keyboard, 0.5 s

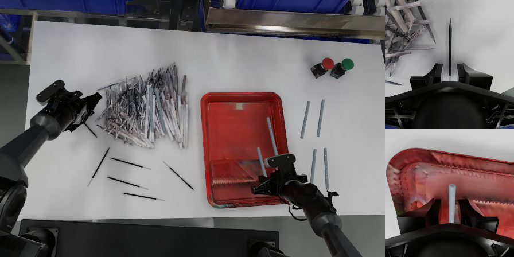R 347 845 47, -7 96 29, -98 -1 -21, 25. L -218 848 218, -14 98 14, -72 0 -69, 24. Camera 863, 13 97 22, 99 -14 0

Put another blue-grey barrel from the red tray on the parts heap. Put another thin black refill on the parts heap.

R> a1 f1 s1 x25 L> a1 f1 s1 x24
